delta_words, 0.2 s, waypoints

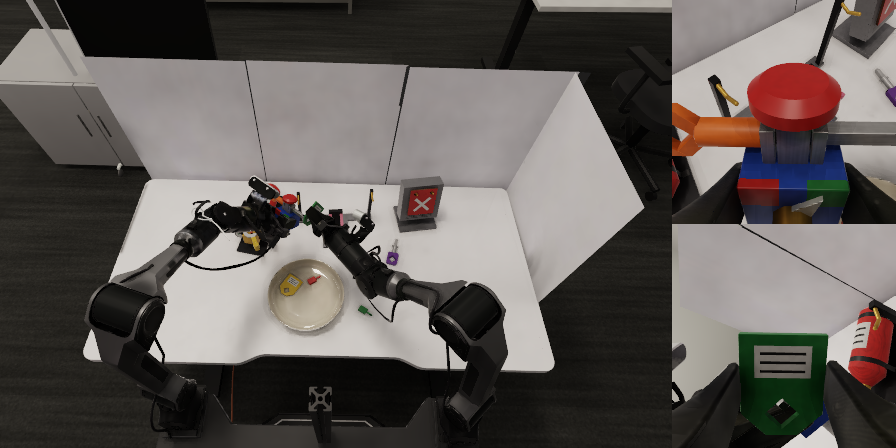R -38 775 541, -60 5 80, 37 90 22, 45. L -121 816 562, 54 68 49, 74 -10 -67, 48. Camera 1028, 1 83 55, 100 -1 0

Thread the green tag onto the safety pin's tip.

R left 2 down 1 away 2 close 6 L close 11
